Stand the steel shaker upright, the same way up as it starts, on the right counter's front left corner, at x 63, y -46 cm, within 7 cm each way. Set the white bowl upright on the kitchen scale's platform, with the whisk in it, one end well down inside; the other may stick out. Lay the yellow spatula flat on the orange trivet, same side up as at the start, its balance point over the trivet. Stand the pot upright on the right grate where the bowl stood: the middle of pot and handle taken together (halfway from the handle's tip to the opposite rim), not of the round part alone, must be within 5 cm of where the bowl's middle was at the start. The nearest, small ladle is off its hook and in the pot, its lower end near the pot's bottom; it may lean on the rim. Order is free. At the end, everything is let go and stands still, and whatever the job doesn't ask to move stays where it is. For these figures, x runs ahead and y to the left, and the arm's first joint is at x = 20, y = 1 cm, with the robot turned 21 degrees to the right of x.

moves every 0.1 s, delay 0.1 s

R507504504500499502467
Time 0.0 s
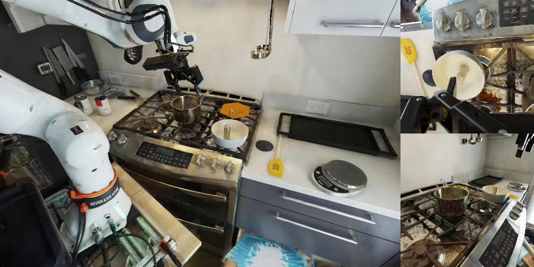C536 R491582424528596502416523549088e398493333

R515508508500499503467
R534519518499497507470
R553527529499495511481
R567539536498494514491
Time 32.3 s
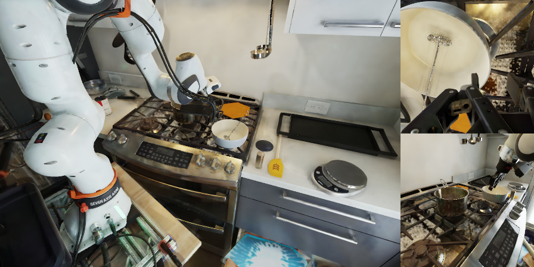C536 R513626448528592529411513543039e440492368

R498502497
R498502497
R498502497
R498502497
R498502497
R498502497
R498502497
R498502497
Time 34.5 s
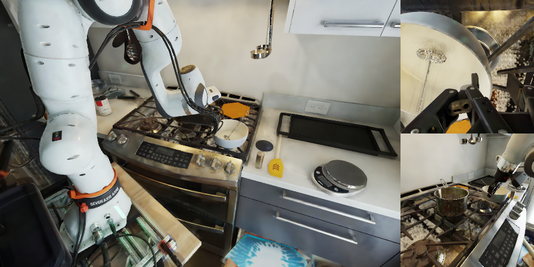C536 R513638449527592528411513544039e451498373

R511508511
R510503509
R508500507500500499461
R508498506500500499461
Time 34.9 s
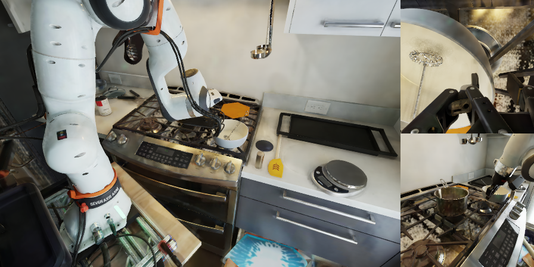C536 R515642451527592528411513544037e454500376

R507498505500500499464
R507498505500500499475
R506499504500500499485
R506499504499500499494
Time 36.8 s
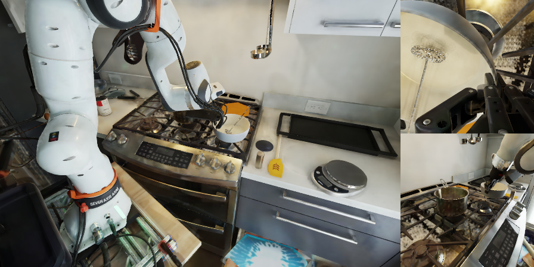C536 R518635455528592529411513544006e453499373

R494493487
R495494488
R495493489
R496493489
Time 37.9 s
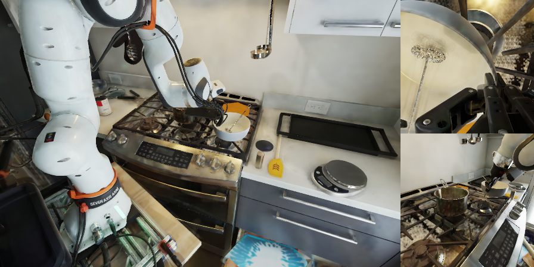C536 R518633454527592529411512544006e451497371

R536474470
R548481464
R559488462
R566493464
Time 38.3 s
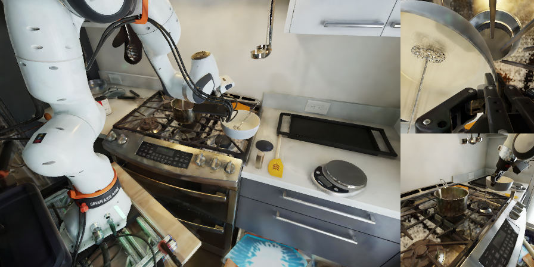C536 R528625446528592527412514544006e449495366

R569497468
R570501472
R571505474503499502495
R573506474503499502495
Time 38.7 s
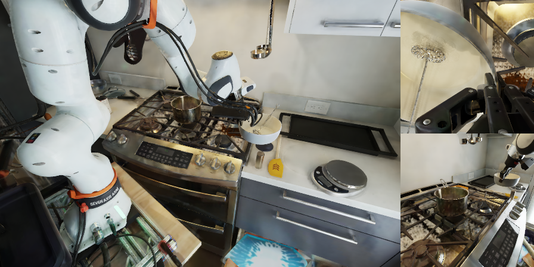C536 R548623434530592525412516545006e456497362

R574507474503499502495
R576507474502498501495
R576507474502498501495
R576507474502498501495
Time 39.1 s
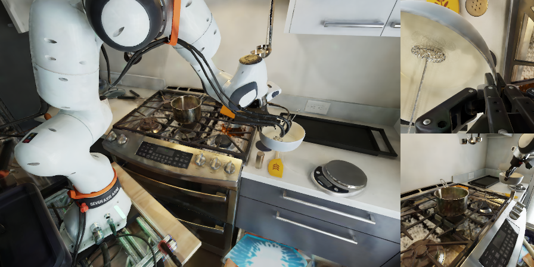C536 R565624425529592525412515545006e466503357

R577507473503499501495
R578507473503499500495
R578508472503499500495
R578509472
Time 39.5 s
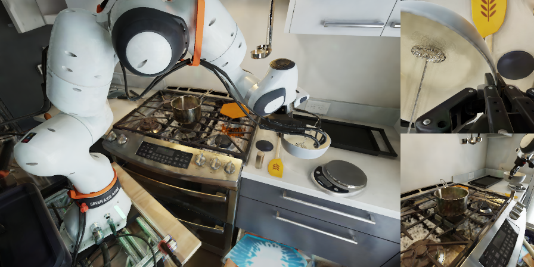C536 R588625414528592525412515545006e477513352

R579510472
R580511472502498500495
R576513475
R573516477
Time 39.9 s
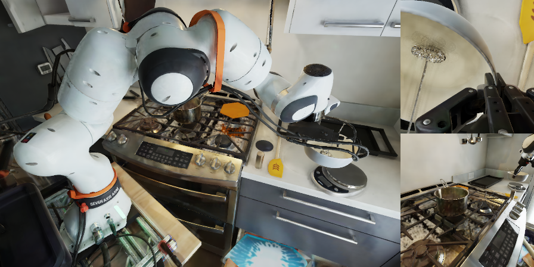C536 R608627403528593526412514545006e487525349

R562522484
R554527489
R540530496
R529530500
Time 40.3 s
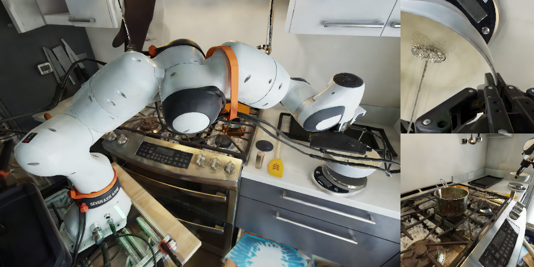C536 R623632396527593526412513545006e495540349

R520525502
R514518503
R510513502
R508510501
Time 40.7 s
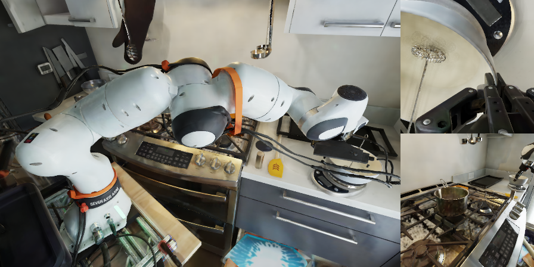C536 R627640396527592527411512545006e498549351

R507506500
R506504500
R506503500
R505502500
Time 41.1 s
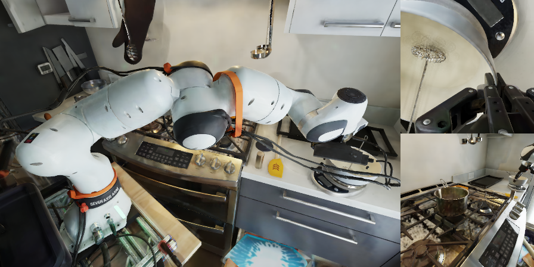C536 R628641397527592528412512545006e499551351

R505502500
R505502500
R505502500
R504503500
R504503500
R504503500
R504503500
R504503500
R504503500
R504502501
R503502501
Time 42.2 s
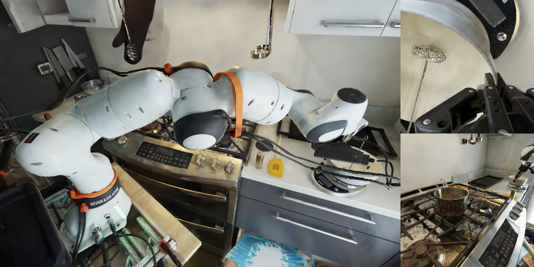C536 R628641396527592527411513544006e499551351

R502500501
hold
hold
hold
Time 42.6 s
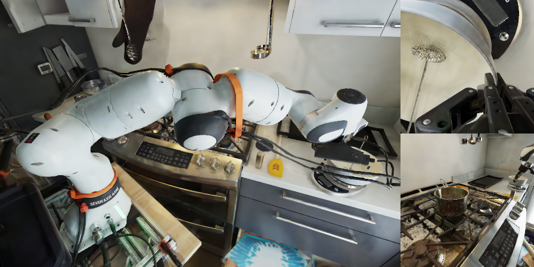C536 R629642396528592527411514544006e499552352

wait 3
R500502501
R500504501
R500504501
R500503500
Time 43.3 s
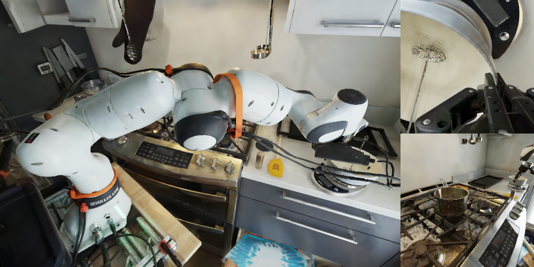C536 R629642396528592527411514544006e499552352

R500502500500500500534
R500502500500500500534
R500502500500500500532
R499504500500500501522
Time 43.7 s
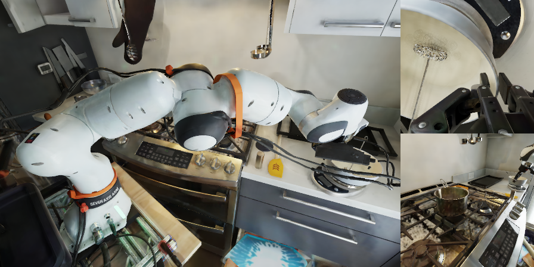C536 R630641396528592527411514544022e499553352

R498505500500500501512
R497506500
R497506500
R497506500
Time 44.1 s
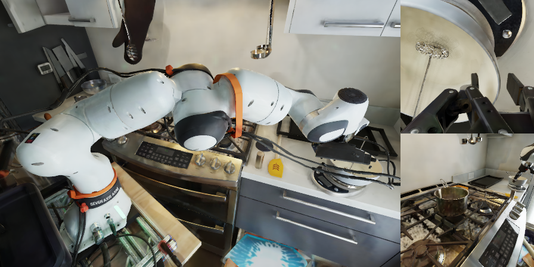C536 R630641397528592528411514543039e499553352

R497506500
R497506500
R497506500
R497506500
R498504500
R496494497
R495485495
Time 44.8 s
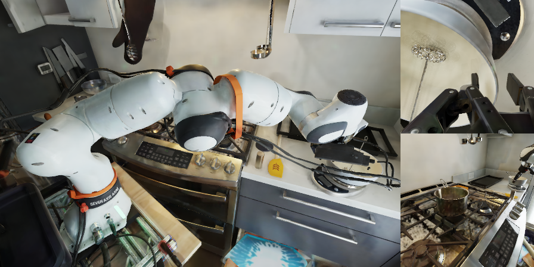C536 R629642397528592528411514543039e499553352

R485467492
R475450489
R454442495
R434441503499499503500
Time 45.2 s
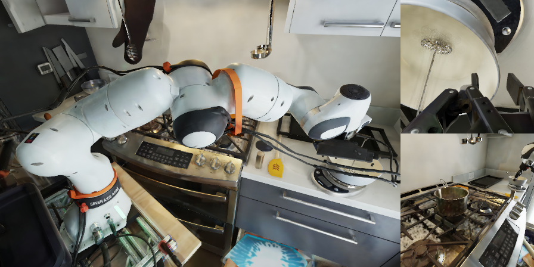C536 R629635396529592528411515544039e497548351

R415452516495497505500
R403464524492496507500
R397476530491496507500
R396484532490497507500
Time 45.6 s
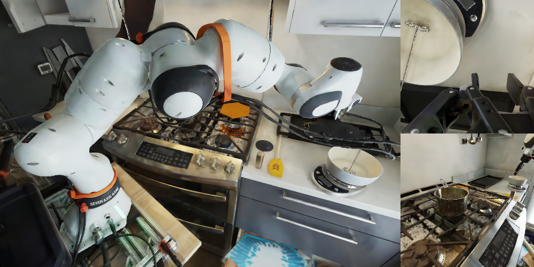C536 R614620402524593527409512539039e489528350

R397489531490498507500
R400492530490498506500
R402492531491498505500
R403492530491498505500
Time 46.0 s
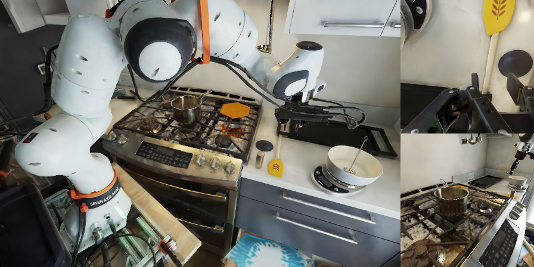C536 R592617414517596522406509534039e479514354

R404492529490498505500
R405492528490498505500
R406492528490498505500
R407492527490498504500
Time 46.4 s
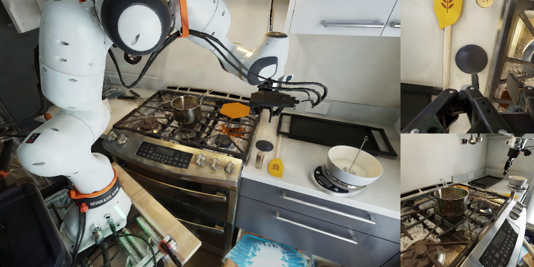C536 R566614430510598516404505528039e467504360

R409492526490498504500
R410493526489498504500
R412493525489498504500
R413494525489498504500
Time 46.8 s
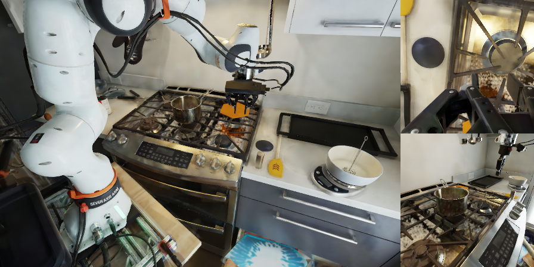C536 R542612443503600509403501523039e457499366

R415494525491497502500
R417494525493496500500
R418494524495495498500
R419495523495495497500
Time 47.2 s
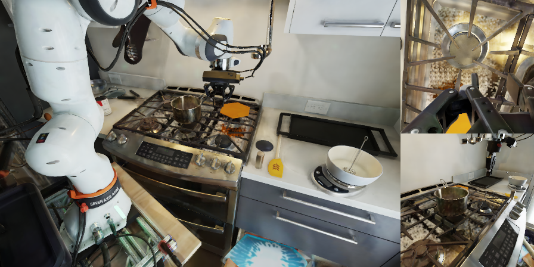C536 R518609457499600504402498517039e448496370

R420495522496494495500
R421495522496494495500
R422497522497493494500
R423498522497492494500
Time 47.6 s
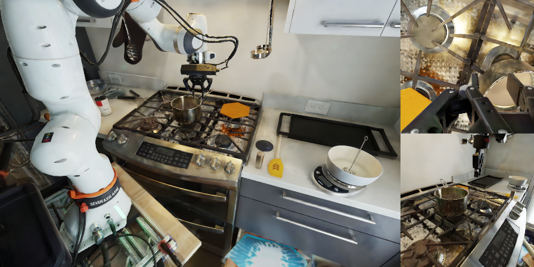C536 R494606471500600503400499508039e440494373

R426503522497488492500
R429507523498484491500
R442515519498478488500
R454522517499473487500
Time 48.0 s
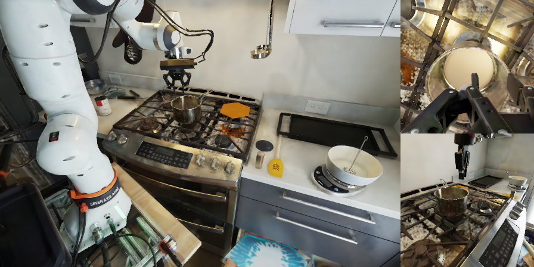C536 R470605482502600503400503493039e434493375

R468530513500474488500
R477536510500477490500
R489536505500484493500
R496534501500490496500
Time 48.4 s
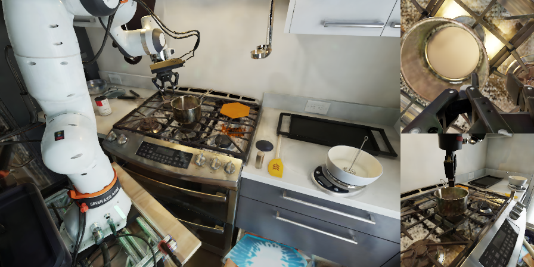C536 R459609488511599504406512469039e434494378

R500525498500495497500
R502517496501498497500
R501511496501499497500
R501507496501499496500
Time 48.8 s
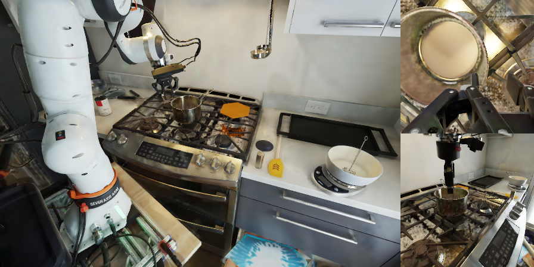C536 R458615489511599505408512464039e438496381

R501506495501499496500
R501506495501500496500
R501506495501500496500
R501506495501500496500
R501506495501500496500
R501506495501500496500
R501506494500500496500
R500506494500500497500
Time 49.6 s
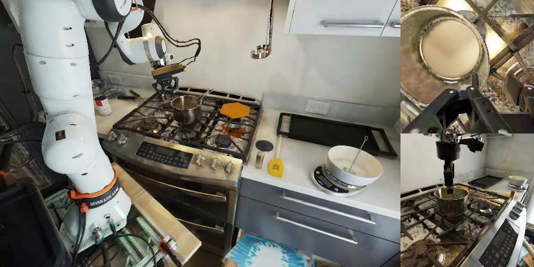C536 R458615489512599505408513464039e438496381

R499505495
R500503496
R500503496
R500503496
R500503496
R500502496
R500502496
R500502497
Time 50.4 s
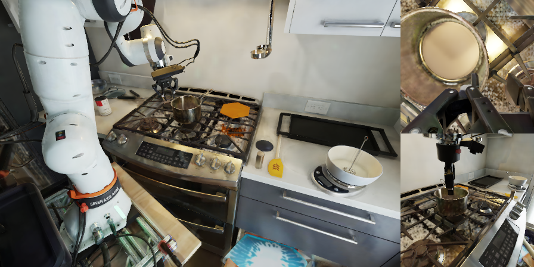C536 R458616489513599505408514464039e438496381

R501501497
R501501497
R500501497
R500501497
R500501497
R502508498
R503516499
R505531500
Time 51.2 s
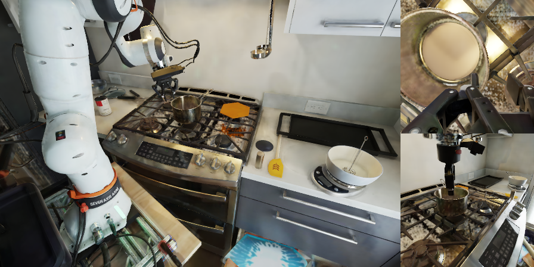C536 R458617489514599505408515464039e438496381

R505544502
R504545503
R502542504
R501531504
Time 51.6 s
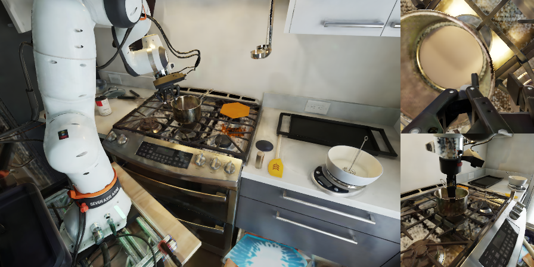C536 R460627488515599505408516463039e443499385

R501520505
R501510506
R502503506
R502500506501500500461
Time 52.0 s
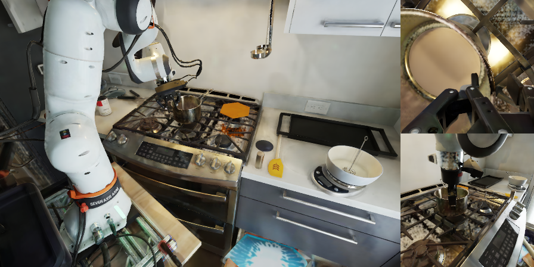C536 R460634488514599505408515463039e447502388

R502499506501500500461
R502499505500500500464
R502499504500500499475
R501500503500500500485
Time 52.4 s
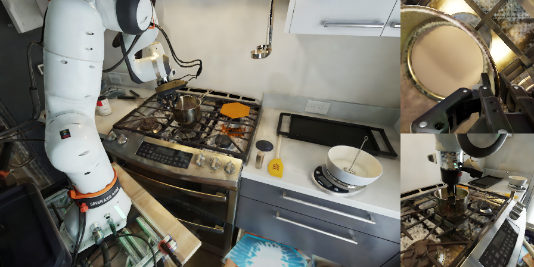C536 R461634488514599506408515463013e448502388

R501500503500500500490
R501500502500500500490
R501500502500500500490
R501500502
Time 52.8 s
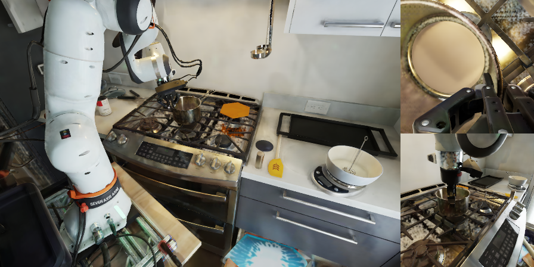C536 R460634489514599506408515464010e447502388

R501500502
R501500502
R501500502
R501500502
R501500502
R501494502
R501489502
R501477502
R501466502
R502462502
R503461500
R504467497
R503473495
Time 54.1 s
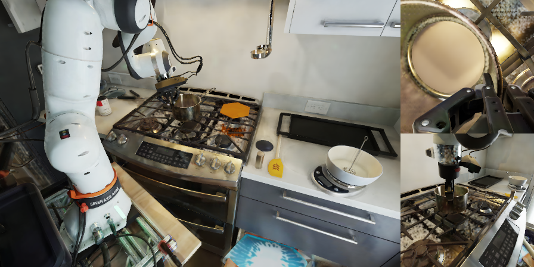C536 R460630490512599506408514464010e447502387

R503478494
R503481494
R503482494
R503482494
R502482494
R502482494
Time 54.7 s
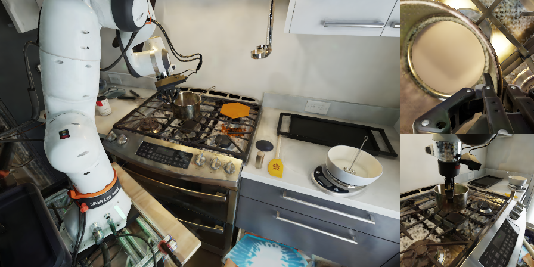C536 R460628490513599506408514464010e446501386

R502483495
R502485495
R502486495
R502488496
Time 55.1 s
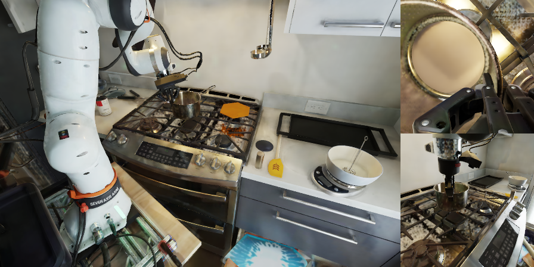C536 R460627490513599506408514464010e445500386

R502491496
R501493496
R501493496
R501493496
R501494496
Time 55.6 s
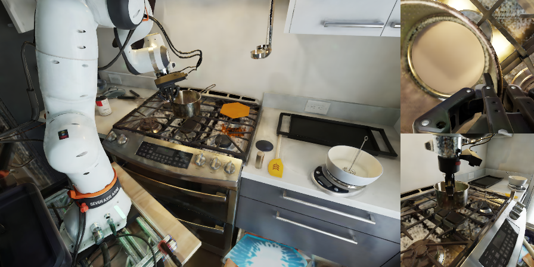C536 R461625490513599506408515464010e444500385

R501495496
R502489494
R504482493
R513475483500505499490
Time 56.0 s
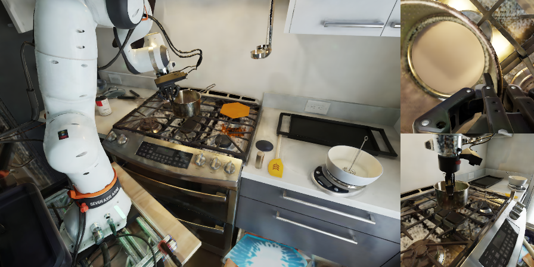C536 R461625490513599506408514464010e444499385

R522470475500509498490
R533475462499512498490
R541482453499513497491
R544490448499515497490
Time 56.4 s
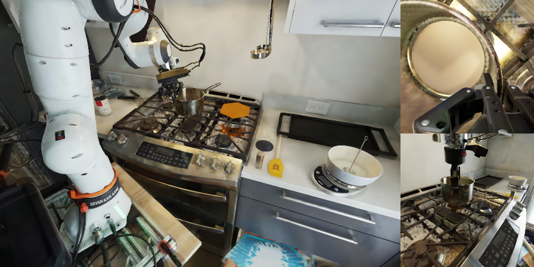C536 R465619486512599505405513470010e440496380

R546496446500516497490
R546500447501516497491
R546502450502515497491
R546503452502515497490
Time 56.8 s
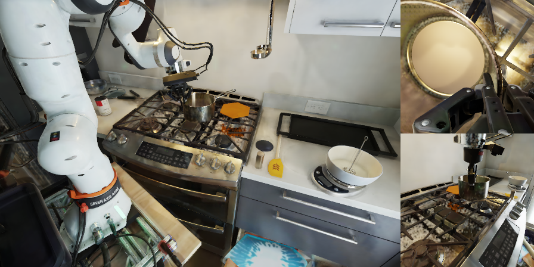C536 R478618471513599500402513485010e434493375

R545504453502516498490
R544507455502515498490
R543510457503514498490
R537516463503514498490
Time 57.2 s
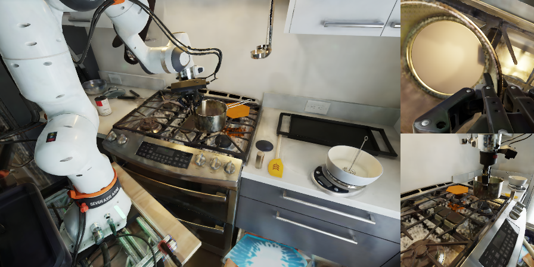C536 R492620456514599497401514501010e433492372

R531522469502515498491
R520524481502511498490
R513526492502507498490
R507524501502503498490
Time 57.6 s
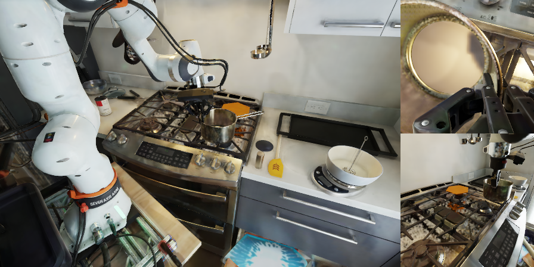C536 R501625445513599496402514515010e435492370

R505520504502502498491
R505517505
R505515505
R505513505
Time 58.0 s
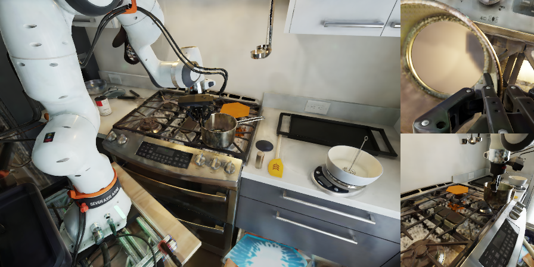C536 R502631444513599496402514517010e440493371

R504513505
R504510505
R504507505
R504505505
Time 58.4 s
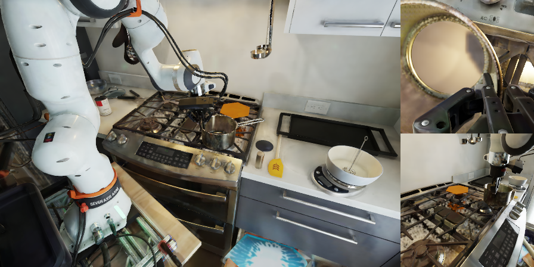C536 R502633444513599496403514517010e443494372

R503505505
R503505505
R503505505
R503505505
R503505505
R502504504
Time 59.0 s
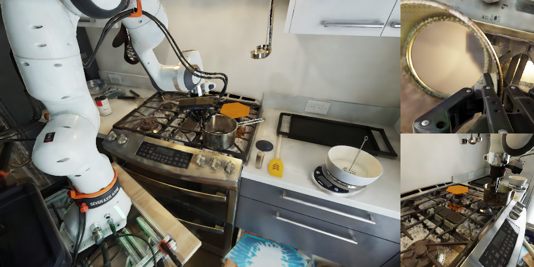C536 R503634444514599496403515518010e443494372

R501504503
R500503502
R500503502
R500503501
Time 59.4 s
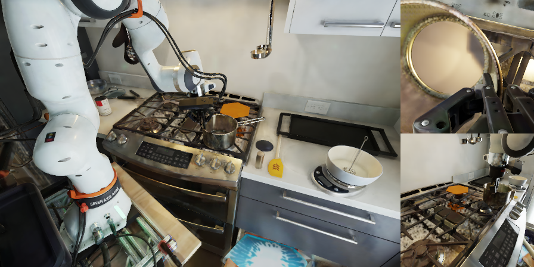C536 R503634444516599497403516518010e443494372

R500503501500500501530
R500503501500500501530
R500504501500500501529
R498505500500500501519
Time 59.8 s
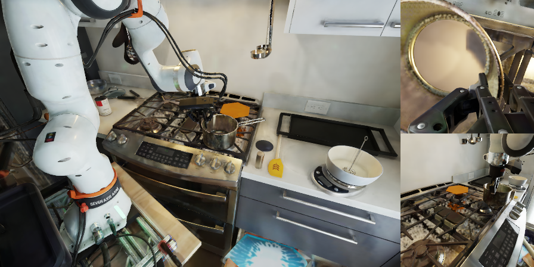C536 R504633445516599497403516518025e443494372

R496506498499500501509
R496507498
R495507498
R496507497
